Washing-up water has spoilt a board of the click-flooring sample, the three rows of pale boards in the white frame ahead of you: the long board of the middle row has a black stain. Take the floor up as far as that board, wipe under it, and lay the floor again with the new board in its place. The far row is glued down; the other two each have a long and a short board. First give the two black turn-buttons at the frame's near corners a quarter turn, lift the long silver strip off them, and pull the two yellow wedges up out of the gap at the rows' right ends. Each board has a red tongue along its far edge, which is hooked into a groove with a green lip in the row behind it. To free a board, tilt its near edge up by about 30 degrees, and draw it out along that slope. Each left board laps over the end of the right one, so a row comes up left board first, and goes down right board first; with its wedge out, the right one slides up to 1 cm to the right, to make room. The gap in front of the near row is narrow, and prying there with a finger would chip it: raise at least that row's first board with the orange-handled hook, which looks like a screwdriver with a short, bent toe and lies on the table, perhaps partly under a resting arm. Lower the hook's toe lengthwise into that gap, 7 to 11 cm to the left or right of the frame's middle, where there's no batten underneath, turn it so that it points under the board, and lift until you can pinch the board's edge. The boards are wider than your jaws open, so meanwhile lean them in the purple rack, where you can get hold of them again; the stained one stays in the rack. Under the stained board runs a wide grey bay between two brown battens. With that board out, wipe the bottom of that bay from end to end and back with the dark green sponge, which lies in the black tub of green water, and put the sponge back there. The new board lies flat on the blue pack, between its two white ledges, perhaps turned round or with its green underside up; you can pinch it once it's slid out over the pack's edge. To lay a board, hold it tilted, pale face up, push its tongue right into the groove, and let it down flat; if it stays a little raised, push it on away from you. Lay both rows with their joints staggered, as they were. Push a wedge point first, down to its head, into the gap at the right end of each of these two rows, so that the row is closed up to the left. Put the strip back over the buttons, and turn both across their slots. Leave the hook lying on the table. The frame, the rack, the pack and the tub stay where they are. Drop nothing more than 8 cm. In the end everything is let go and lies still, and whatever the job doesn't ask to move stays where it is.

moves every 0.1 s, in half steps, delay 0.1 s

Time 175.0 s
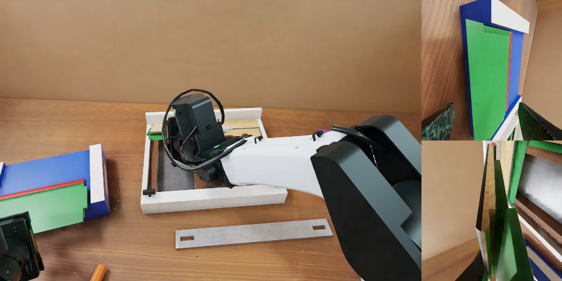C544 R480613372457545578505588452012 L413630318464556574483418554062

R576508444494506498490 L499508509
R580514447494506498490 L500508510
R580516447494506498490 L499508512
R580516447494506498490 L499508509
R556520464494504498490 L501506506
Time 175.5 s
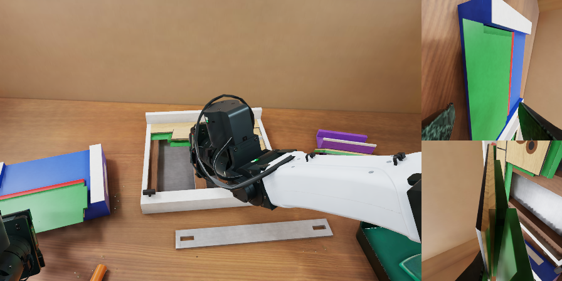C544 R494608361459545579503588452012 L412631320464557574483418555062

R557524462492504497490 L501504508
R566532457491504496490 L500504510
R582534448489506495490 L499506512501504498500
R559530463491504496490 L500504507
R557532462491502496490 L503504507
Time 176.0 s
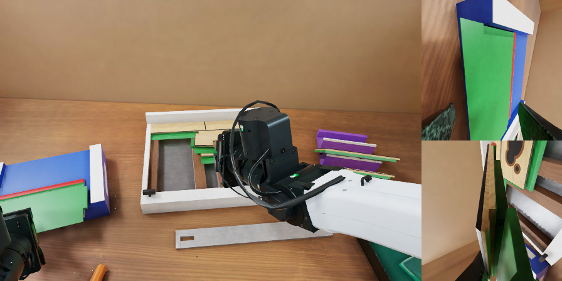C544 R506605354461544581500588452012 L411633321465558574483419555062

R565538458489502495490 L501502508
R581540450490504493490 L499504512
R557534465492502494490 L501502508
R556536464492500494490 L501502508
R565544461489500492490 L499498512
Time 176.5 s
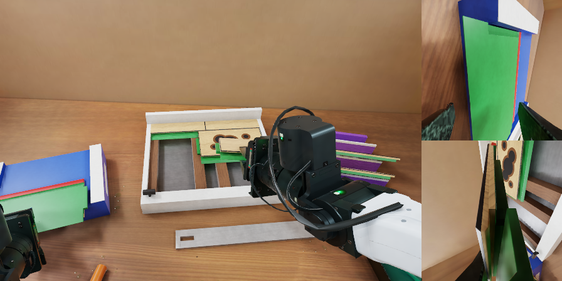C544 R519603347464544582497587451012 L411635322465558573483419556062

R580546454489502492490 L499502512
R554538467492500494490 L500498510
R551540468492498494490 L499496512
R560548465487498493490 L499496514
R578550458486500492490 L498496516
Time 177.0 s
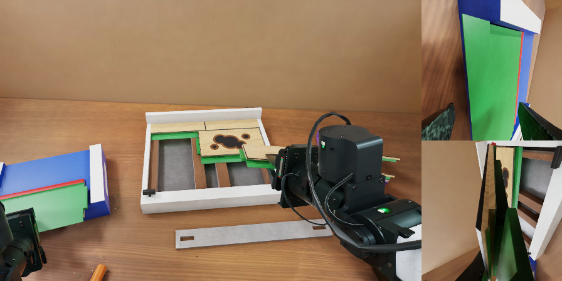C544 R530603342466545583495587451012 L410636323465559573483419556062

R552542469490498493490 L498494513
R546544471491496496490 L498492516
R557552470488496496490 L496490519
R575556465486500495490 L496492519
R544548473489496495490 L496488519
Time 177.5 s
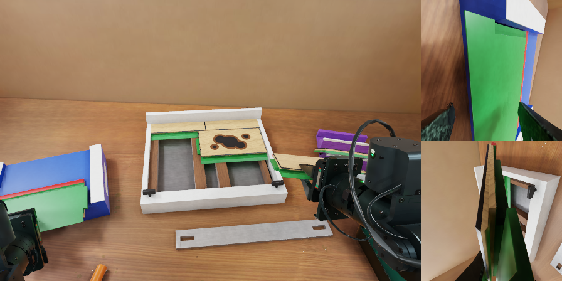C544 R548605337472548583493586449012 L410638324466560573482420557062

R540546475490492497490 L495484521506502499500
R553552474488494499490 L494484523506502499500
R569556473487498498490 L493482527507502500500
R565558475488494499490 L493480530507502500500
R562558479488492499490 L492480531507502500500
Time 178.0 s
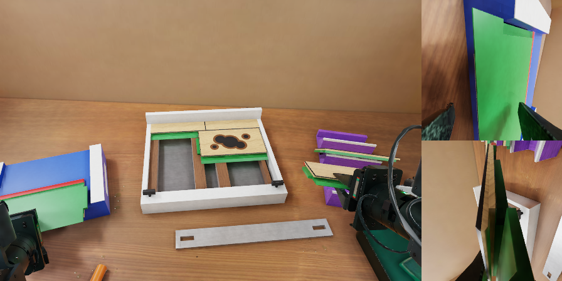C544 R563607333478549584491585448012 L410640324466561572482421558062

R560562482487492501490 L492480531509502501500
R554564487489492502490 L492478529509502501500
R548554495492492501490 L495478524507502500500
R540546499493492503490 L495476524507502500500
R522532501496490502490 L495474524507502500500
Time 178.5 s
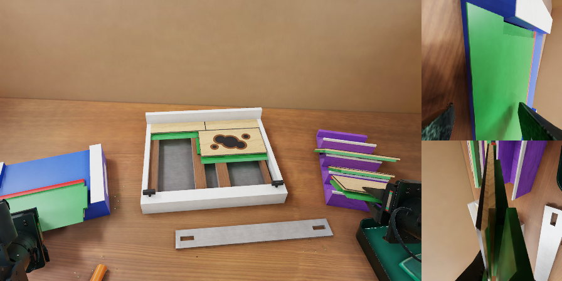C544 R578614331480554582489582443012 L409640326466560572482421558062

R519522509500492500490 L495476524507502500500
R519522511500492500490 L497482515
R522526511 L500492507
R519528509 L500496503
R514524508499496502490 L500496503
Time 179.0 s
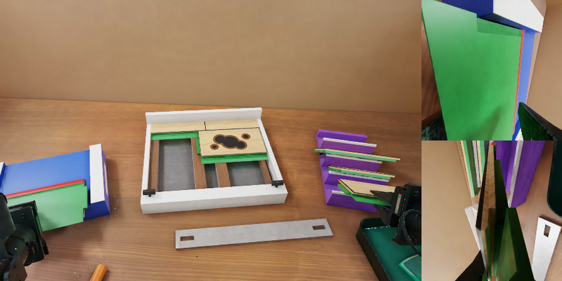C544 R583617332480555581490581443012 L409638328467558574482419556062

R513522507
R513524507
R514524508
R511524505498498503490
R505520504
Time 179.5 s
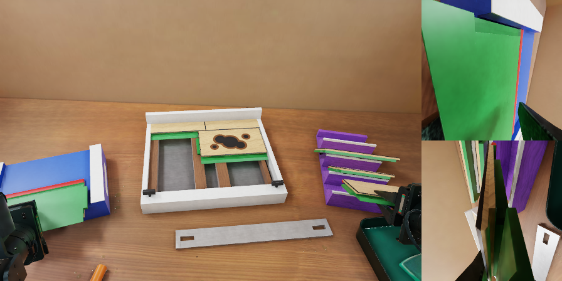C544 R586619333480555581491582443012 L409638328467558574482419556062

R502518501
R500520500496496505490
R500520500496496505490
R500520500496496505490
R497514500
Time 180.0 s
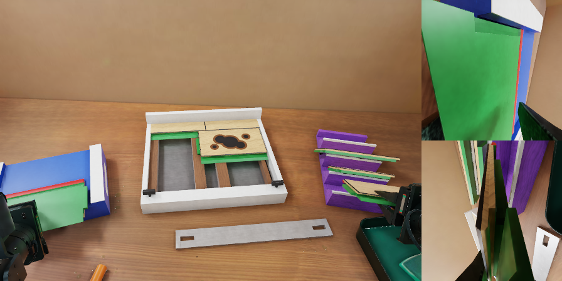C544 R587620334480555581490581442012 L409638328467558574482419556062

R499506502
hold
hold
hold
hold
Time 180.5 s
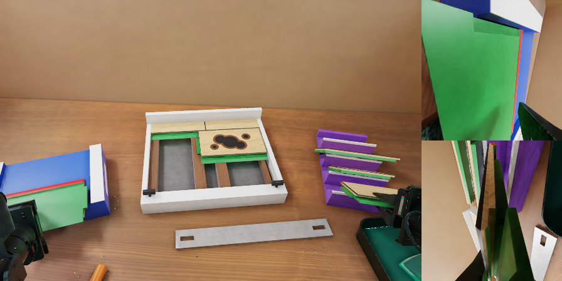C544 R586621334478555580490581442012 L408637328467558574482419555062

hold
R502514514 L499488502500500500460
R502528528496500499490 L496476505500500500460
R501542533490500503490 L496460509503500502465
R498544533490502503490 L496454512503500502482
R502538528493504503490 L497464508500500500488
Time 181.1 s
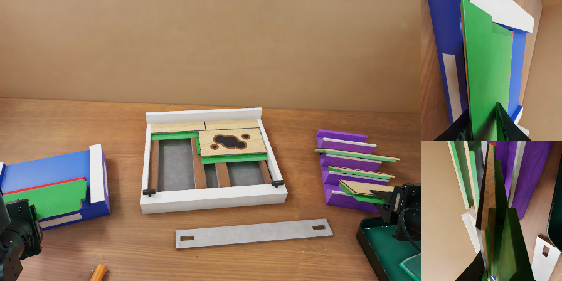C544 R588625338477555580491581442012 L408632330466557575482418554017

R501536523493504503490 L500480500494500498492
R500536517493504503490 L501486498494500498494
R498534516494504501490 L502484501496500499495
R496524509494504501490 L499488502497500500495
R495516504493504503490 L499492502
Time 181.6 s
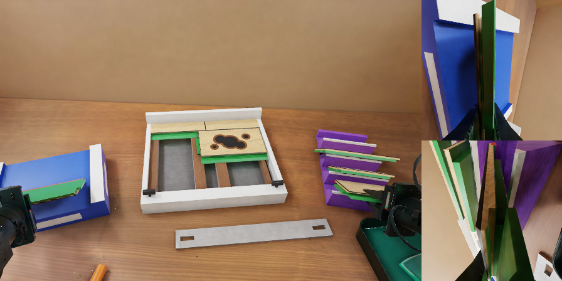C544 R589631343477556580491580441012 L408626331467558574482419555012

R494510501494504501490 L499496502
R494508501 L499496502
R494508501494502501519 L500480500508500503490
R496508499496502502519 L502464497515500506490
R497508500496502502514 L504450495520500510490
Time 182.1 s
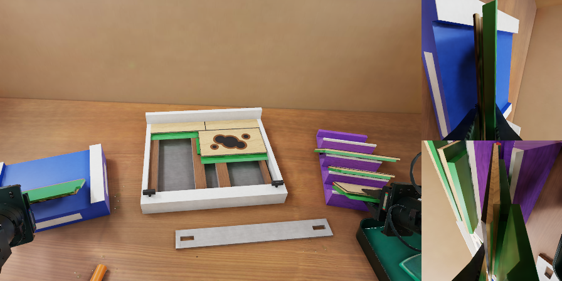C544 R589631343477556580491580441022 L408624331467557575482418554012

R498510496 L504452491520500510490
R498510496 L504468488515500506490
R498508496 L505482486511500505490
R495492479 L505504486
R495478462 L505516489
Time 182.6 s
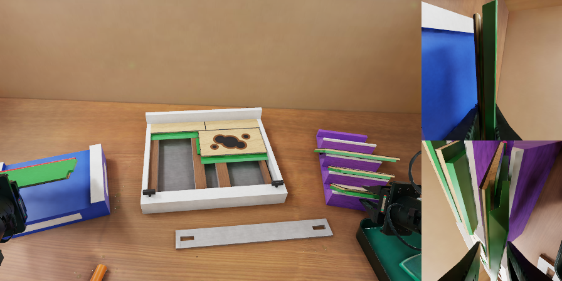C544 R588632343478557579490579440029 L408612331464543583488410541012

R495462452 L504522491
R496454455506500495500 L503522492
R493464455505498496500 L503522492
R492482467 L503522492
R492486470 L502516494
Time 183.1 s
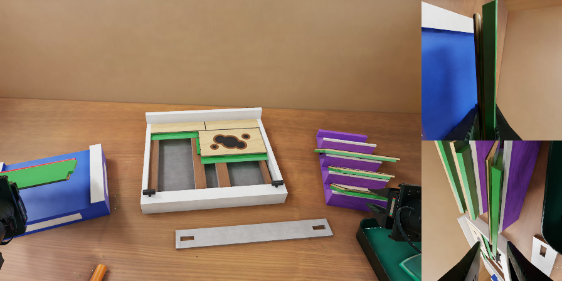C544 R587626337479559578489578438029 L408613330464543583487410541012

R491488471 L501508498
R490486470
R492486474506496499500
R490488473
R491490471
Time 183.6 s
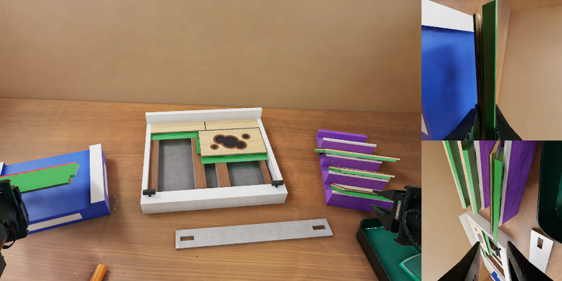C544 R587623334479559578489578439029 L408614329464544582487410542012

R490490473
R491492479
R490496483
R492500484
R493502485
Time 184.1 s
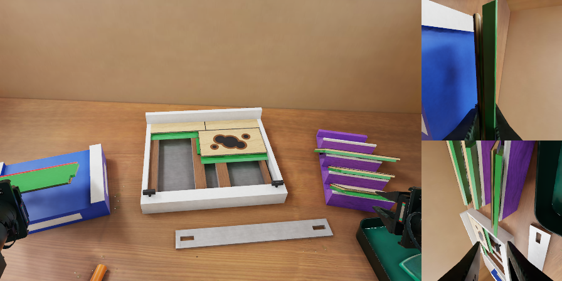C544 R587621332479558579489578439029 L408614330464543582487410542012

R493502485
R494500491
R495500494
hold
hold
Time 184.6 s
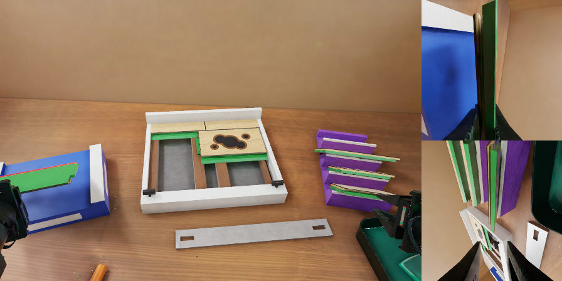C544 R586621330478557579490579440029 L408614329464544582488410542012

hold
hold
R489482509498500499515 L503480502495508511490
R474462518498500499515 L508460506490516520490
R465440534499500494507 L511434513489524532490
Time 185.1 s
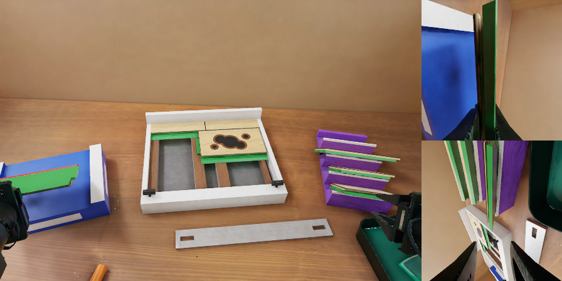C544 R584621329476558578490578439040 L409616328464547581489412547012

R463422547500502493500 L510398524498528540490
R463422555501506491500 L510394527499532542490
R460430555500510493500 L512410521498530540490
R473448544499512494500 L511428518499526532490
R472454546497512493500 L513432517498526530490
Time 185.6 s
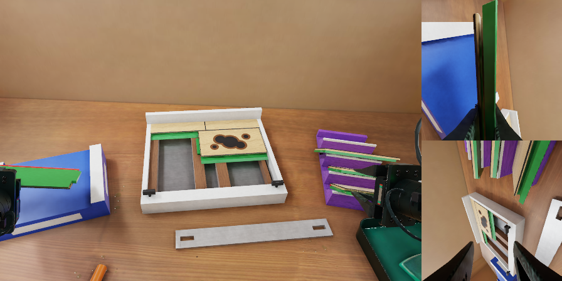C544 R572611336473559576495578437043 L410607330467548581514418555012

R464456553497512493500 L514430518498528530490
R467460553499510494500 L514432518502524528490
R466472554496512495500 L516432519499526532490
R459482557495512494500 L515436516495528534490
R466482550496512495500 L511440515499524529490
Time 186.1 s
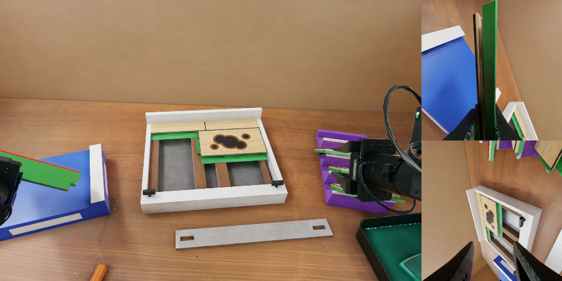C544 R562605344475562575499577436043 L412601332470548582536426557012

R466488554497512493500 L511438518499526529490
R459492559497512493500 L515442516496528532490
R464494553499510494500 L515446516498526526490
R463500555502510494500 L515444516500526527490
R458502561502510494500 L515446516498528530490
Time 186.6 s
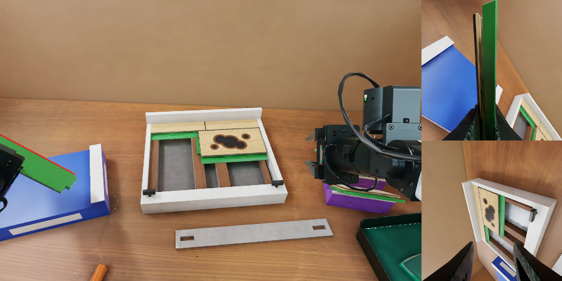C544 R552606350476566571501574433043 L413596333472548583554436555012

R458504558502510494500 L517448515500524527490
R456512557500510493500 L517446515500526527490
R455518559502510494500 L517448515499526529490
R454520560502510494500 L515448513500526527490
R453530558502510494500 L515448513500526527490
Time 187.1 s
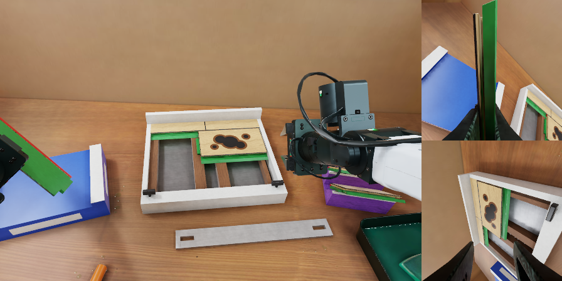C544 R541611359478568570504572431043 L415593335476549584572451549012

R452534559502510494500 L515450513499526529490
R450536558502508494500 L517450515499526529490
R453544555502508494500 L518450513500528530490
R453548555504508495500 L518450513500528530490
R459544549504508495500 L516452512502526528490
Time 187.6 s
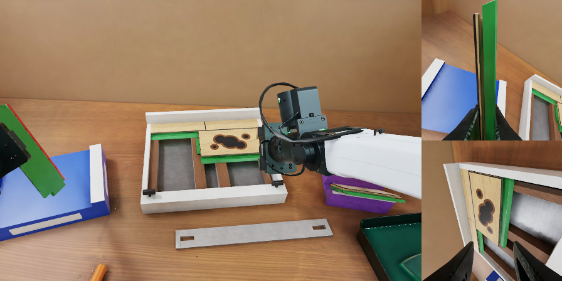C544 R532620366479570568507571430043 L416590336478549584584465542012

R463548545501508496500 L518452513499530532490
R463550545504508495500 L519452514499532536490
R468544541504508495500 L523452516499536539490
R473542534502508497500 L524452515499536542490
R483520527504508498500 L522454514499538542490
